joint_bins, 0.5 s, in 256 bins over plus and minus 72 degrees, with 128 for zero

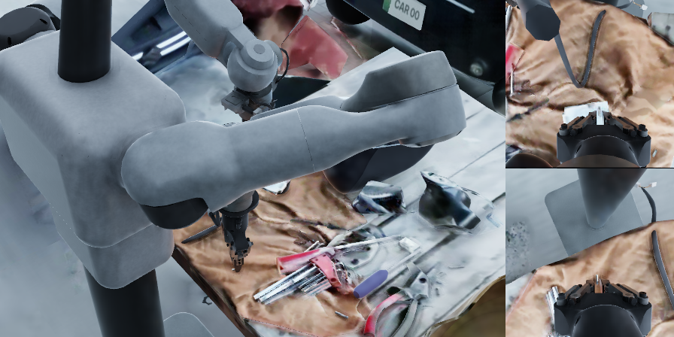R joints 47 58 -108 140 7 -33 -47, 188 -107 13, 0 -1 -100, 36 93 -1, 12. L joints 138 65 -91 -112 -1 3 65, 356 48 63, 0 0 -100, -18 98 0, 12. Camera -304 -769 1015, 47 58 -67, 78 -63 0

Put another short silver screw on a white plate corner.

129 128 128 129 128 127 128 10 125 123 128 128 129 118 129 50
